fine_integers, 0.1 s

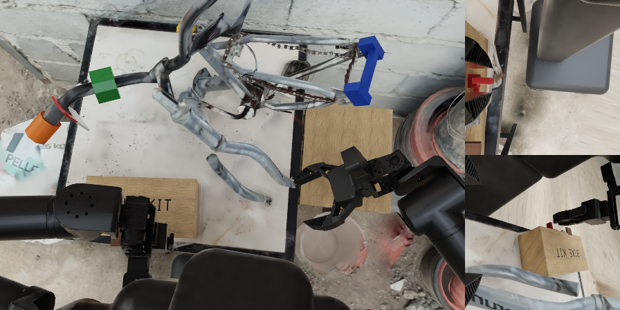R 244 -119 185, -35 81 -47, 92 20 -34, 94. L 119 187 119, -20 -2 -98, -7 100 0, 30. Camera 155 13 1051, 22 2 -98, 9 -100 0
24388,-11899,18534,-14647,-14937,-4753,9440,11851,18720,11904,1014,-29377,126,2966

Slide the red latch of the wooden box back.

24360,-11919,18526,-14632,-14927,-4757,9440,11560,18668,10999,984,-29341,102,2994
